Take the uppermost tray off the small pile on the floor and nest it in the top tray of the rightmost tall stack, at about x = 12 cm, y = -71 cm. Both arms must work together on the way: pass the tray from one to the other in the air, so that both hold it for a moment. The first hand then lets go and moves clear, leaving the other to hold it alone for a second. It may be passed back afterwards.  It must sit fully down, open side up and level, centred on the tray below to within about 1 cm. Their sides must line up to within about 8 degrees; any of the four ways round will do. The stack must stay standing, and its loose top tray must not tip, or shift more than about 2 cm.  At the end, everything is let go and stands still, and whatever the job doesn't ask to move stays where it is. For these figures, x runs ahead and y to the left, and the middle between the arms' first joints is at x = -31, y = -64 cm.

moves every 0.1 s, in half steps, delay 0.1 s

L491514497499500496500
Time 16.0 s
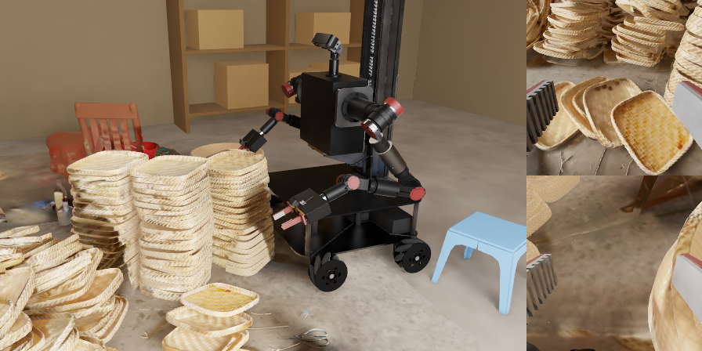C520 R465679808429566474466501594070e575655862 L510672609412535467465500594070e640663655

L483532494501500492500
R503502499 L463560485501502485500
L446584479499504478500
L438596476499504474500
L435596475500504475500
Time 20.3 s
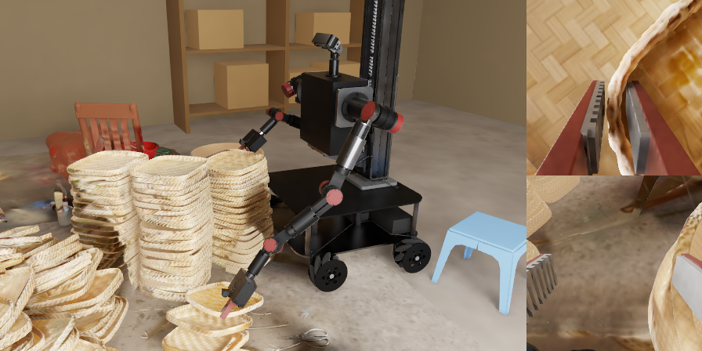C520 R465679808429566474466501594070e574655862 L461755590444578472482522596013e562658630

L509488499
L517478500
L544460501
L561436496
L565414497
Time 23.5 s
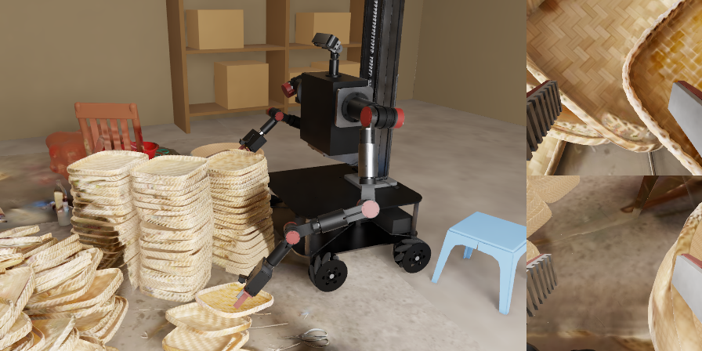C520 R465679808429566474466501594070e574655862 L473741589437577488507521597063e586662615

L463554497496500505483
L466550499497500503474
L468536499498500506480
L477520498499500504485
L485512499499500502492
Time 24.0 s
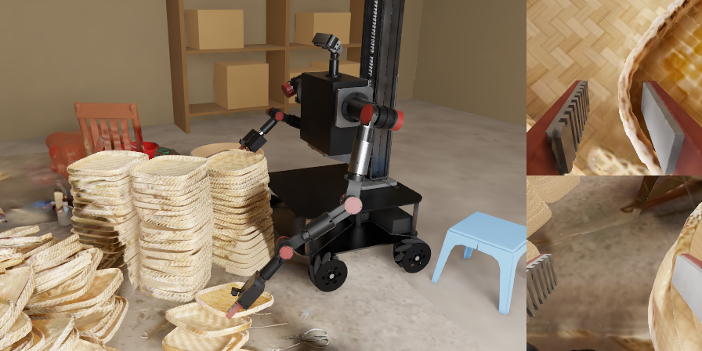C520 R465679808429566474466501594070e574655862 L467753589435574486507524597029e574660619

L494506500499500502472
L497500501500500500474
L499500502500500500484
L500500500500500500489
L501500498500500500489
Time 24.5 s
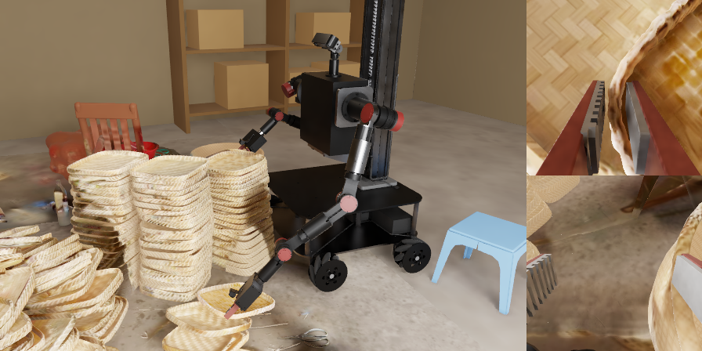C520 R465679808429566474466501594070e574655862 L465754589434574486507524597013e573660620

L500500500500500500489
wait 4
L511480500
L520460497
L522462499
L525470496
L513486500
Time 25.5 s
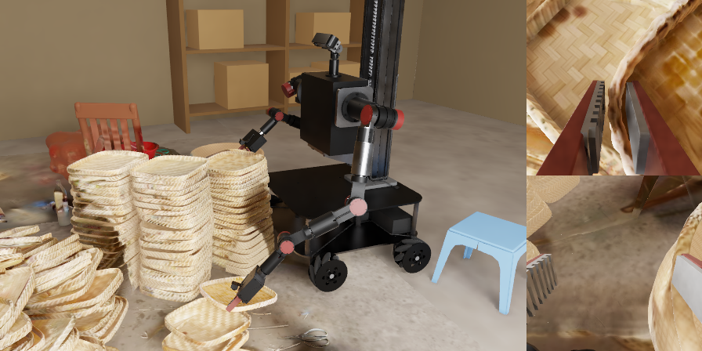C520 R465679808429566474466501594070e574655862 L468745590433573487508525597012e580662618

hold
hold
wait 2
L506488500
L511474500
L522446497
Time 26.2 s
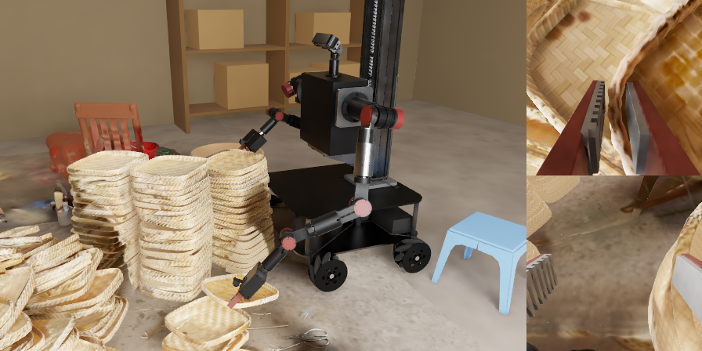C520 R465679808429566474466501594070e574655862 L469741590433573487508525597012e585662616

L529418495
L529394495
L527380497
L520374497502498501490
L520378497
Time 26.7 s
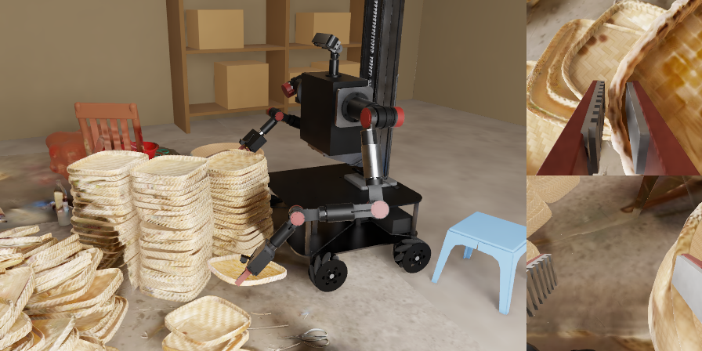C520 R465679808429566474466501594070e574655862 L476713589434573486507524597012e596659608

L517372500503500503490
L515376499
L513370500503498503490
L509374503503498503490
L507368505503498503490
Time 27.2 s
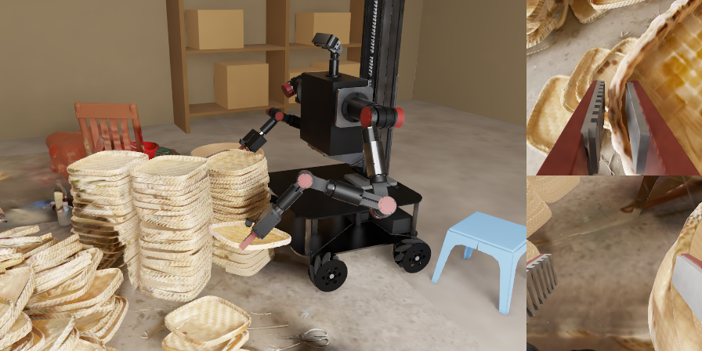C520 R465679808429566474466501594070e574656862 L480679590432572488505521598012e596651597

L507370505505498504490
R494486492 L507372505504498506490
R487470483500496500500 L506374506502498505490
R474438465501492503500 L502384518503498503490
R460412450501490504500e351568435 L499390527504498506490
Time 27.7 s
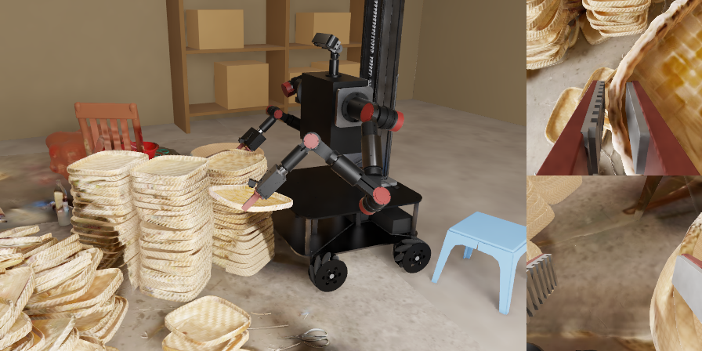C520 R463673804430567473464500593070e560660856 L482645592430570489501517599012e586640589

R453396441500490506500e307560410 L494406542504498506490
R454394439500490506500 L492422552
R452388438500490506500 L486434569503500503490
R452388436498490506500 L480446580504498506490
R458392434500488506500 L475464595
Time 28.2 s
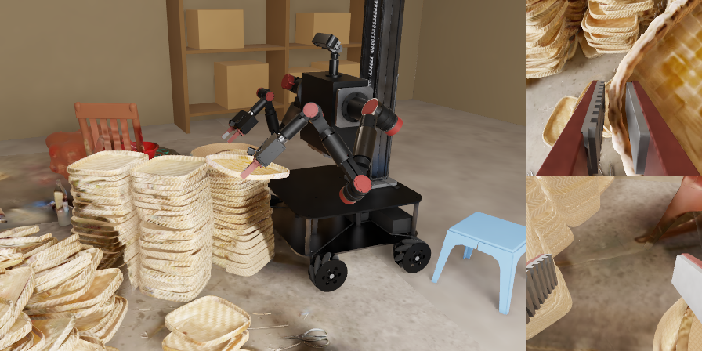C520 R451645788431564466455499589070e513664833 L479626607428568490499513599012e568631590

R461398431500488506500 L473478605501500503490
R473408420500486506500 L469488618503500503490
R484416414500486506500 L466496626502500505490
R497430406500486506500 L467502628503500503490
R505436396500484506500 L467500628503500503490
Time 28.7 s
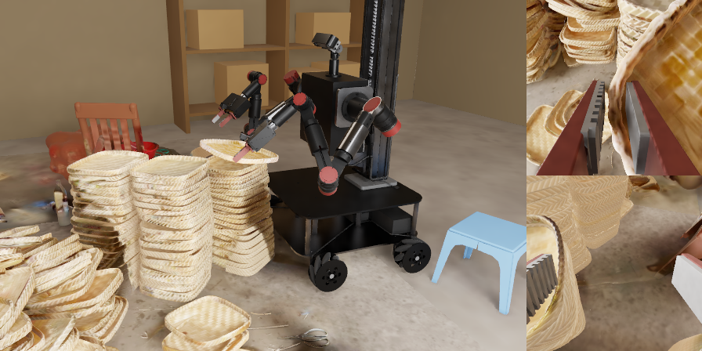C520 R445622766432560458444496583070e485646810 L471624639426567491497510599012e547629606

R513446390500484506500 L466500626503500503490
R520454388502484507500 L467500622503500503490
R518462407502486505500 L475500601
R515470422501490504500 L480502582501500503490e475514589
R510480448499494502500e520492454 L486500557e489522573
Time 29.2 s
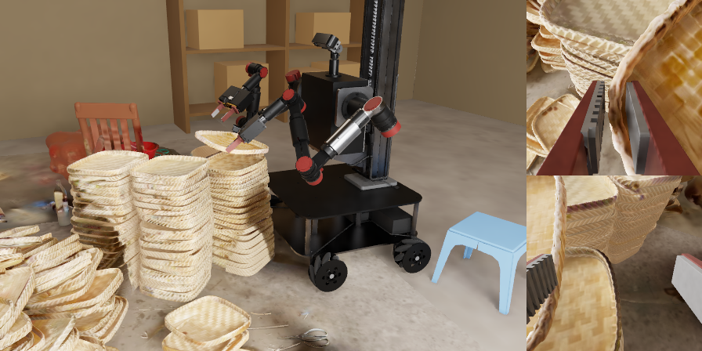C520 R449611740435558450434492575070e482636793 L463624667424565492497509600012e534628627

R506490470500496500500e524500462 L493500531
R505496487 L497500516
R501498496 L499500504
hold
hold
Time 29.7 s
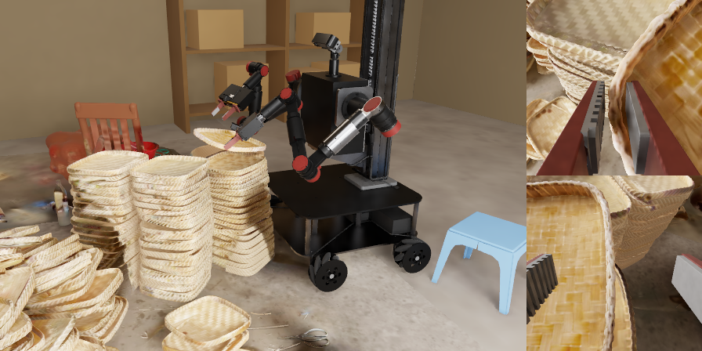C520 R450610736436557449433492574070e485635788 L462625671424565492496508600012e533630635

R494512494501498503490
R488526487501498503490
R480542478501500503480
R473552475503500503483e538550511
R476548479503500503474e538542507
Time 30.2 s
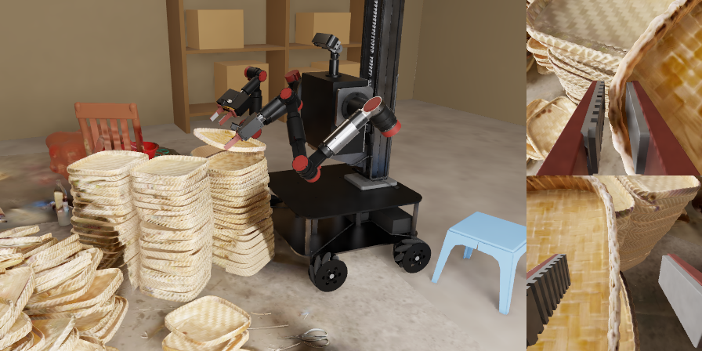C520 R445617732435556449433489573049e489641790 L462625671424565492496508600012e533630635

R483540483502500501480
R489526488502500501485
R493516491501500503492
R495506496501500503472
R498502499500500500474
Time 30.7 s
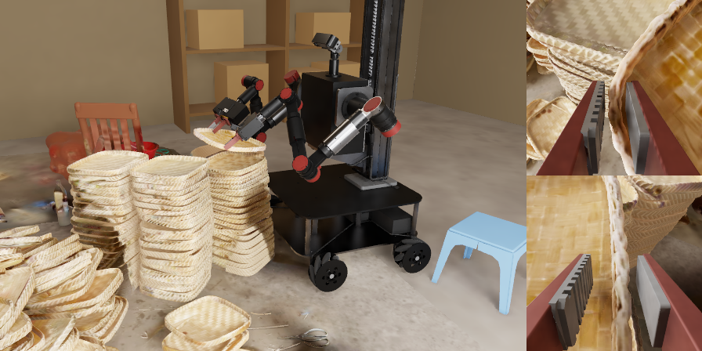C520 R443623729434556449433487573017e493647792 L462625671424565492496508600012e533630635

R500500500500500500484
R500500500500500500495
R500500500500500500495
R500500500500500500495
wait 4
L500498500502498501515
L500500500502498501515
L500500500500500500510
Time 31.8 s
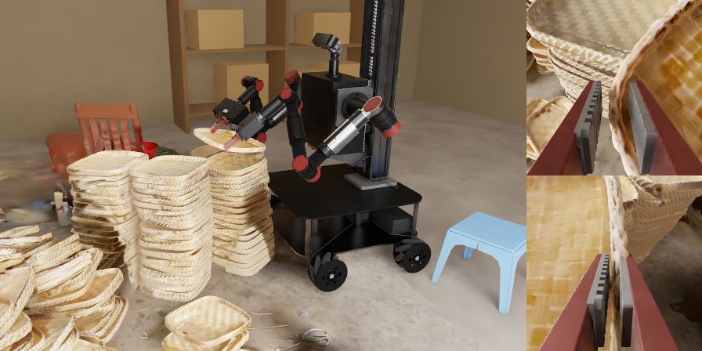C520 R443623729434556449433487573006e494647792 L462625671424565492495507600026e533630635

hold
hold
hold
L510478501500500500511
L520454503500500500511
R497510508501498496495 L529452472500500500517
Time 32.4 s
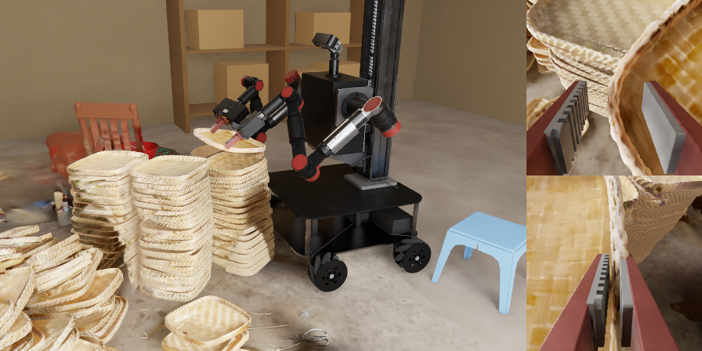C520 R443623729434556449433487573006e493648793 L464621672424565492495507600037e532629634

R495518513503496492495 L535458438500500500513e501496490
R490536528503492484495 L534480410500500500513e516514467
R486554540504490476495 L532494397500500500507
R487566536506488472495e503512522 L531498388500500500510
R491568526507486475495 L530498392500500500507
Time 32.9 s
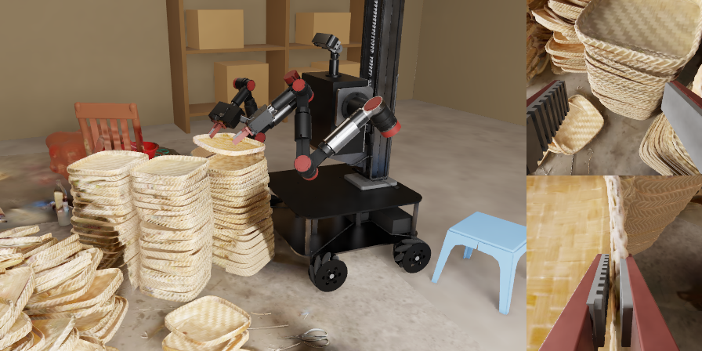C520 R440634736448568447426495567006e493649797 L473613649423564493497507600061e535628626

R495560515505490479495 L526500409501498498508
R499552510505492480495 L522498425500498500505
R501536504503494486495 L515498452
R499520502500496494495 L507500473e508506496
R499508502 L503500486e501504504
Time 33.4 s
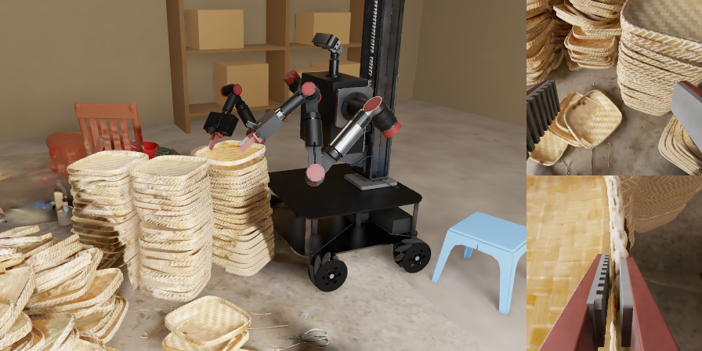C520 R439646738463576446421504561006e493651800 L478613631424564492496508600069e541631615

hold
hold
hold
R501508498
R503516497
R503522499501498498495
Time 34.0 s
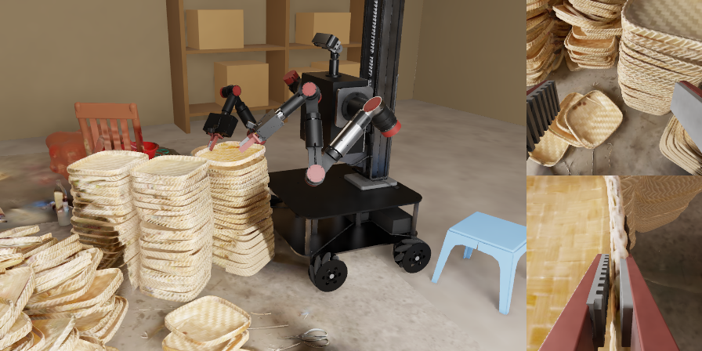C520 R439648738463576446421505561006e494652801 L478613631424564492496508600069e541631616

R503524499
R503516499
R503510499
R501504498
hold
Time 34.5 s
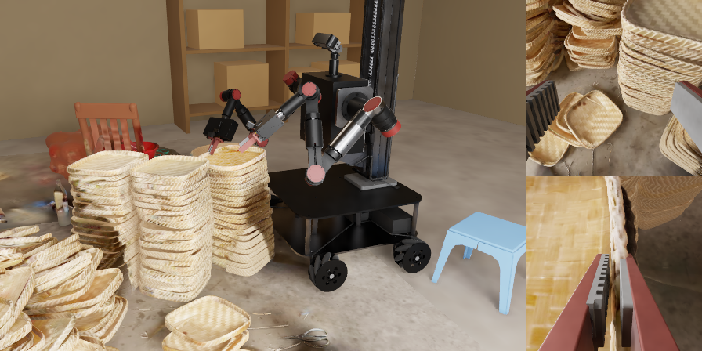C520 R440652738464576446420506560006e496654802 L478613631424564492496508600069e541631616

hold
hold
R500502500498498499517
R500502500498500499517
R500500500500500500511
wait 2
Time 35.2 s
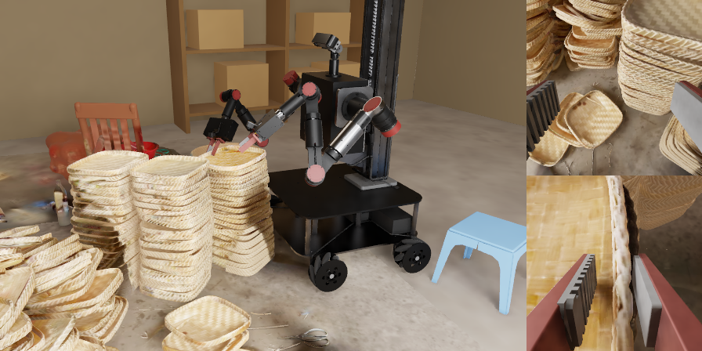C520 R440652738465576445420506560022e495653802 L478613631424564492496508600069e541631616

hold
R504478508500500500510
R508458513500500500510
R504444537500500500520
R498442561500500500516
R486456582500500500520
R481472591500500500512
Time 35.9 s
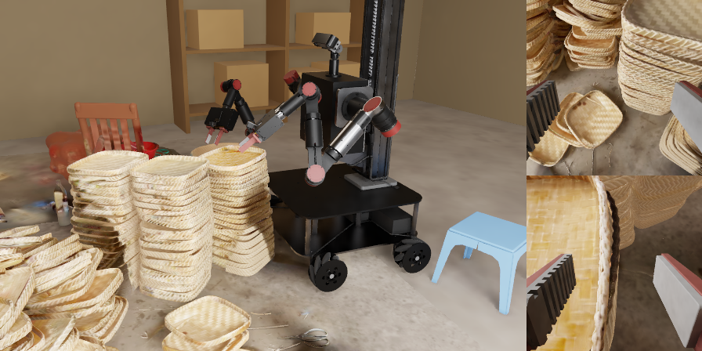C520 R440640750465576445420506560055e489649805 L478613631424564492496508600069e541631616

R482480581500500500513
R485484567499500502508
R491490543499502502506
R493494527
R496498511
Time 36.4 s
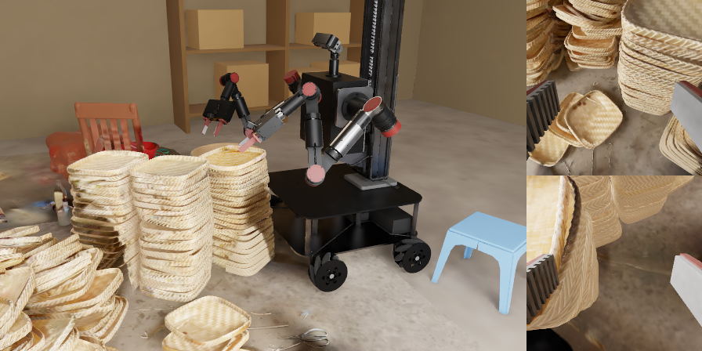C520 R437636765464576446421506560070e484647813 L478613631424564492496508600069e541631616

hold
hold
hold
hold
hold
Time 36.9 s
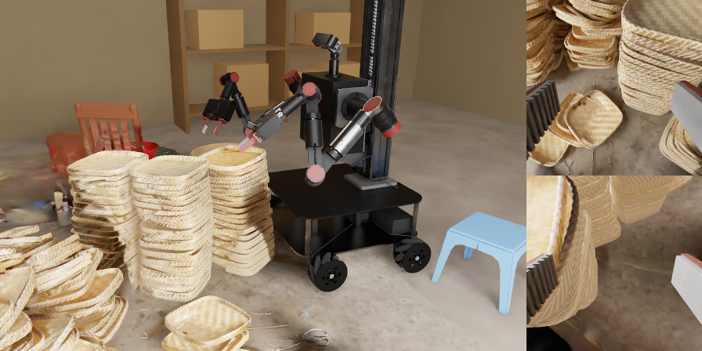C520 R436636766464576446421506560070e484646813 L478613631424564492496508600069e541631616

hold
hold
hold
hold
hold
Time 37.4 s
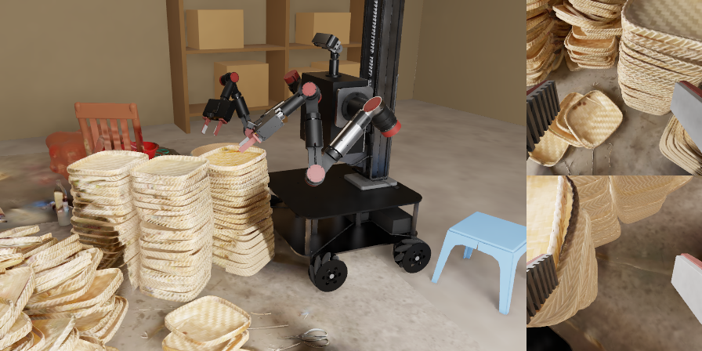C520 R436636766464576446421506560070e484646813 L478613631424564492496508600069e541631616

hold
hold
hold
hold
hold
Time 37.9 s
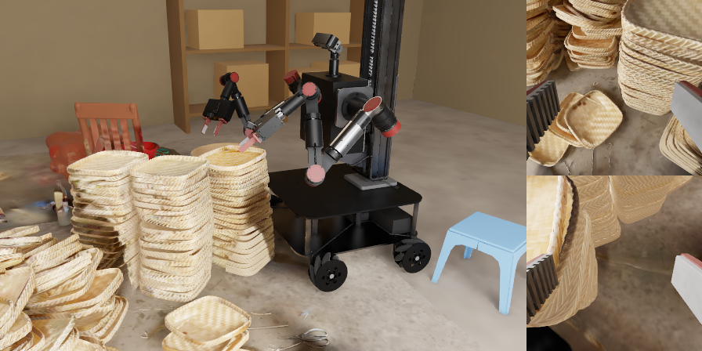C520 R436636766464576446421506560070e484646813 L478613631424564492496508600069e541631616

done
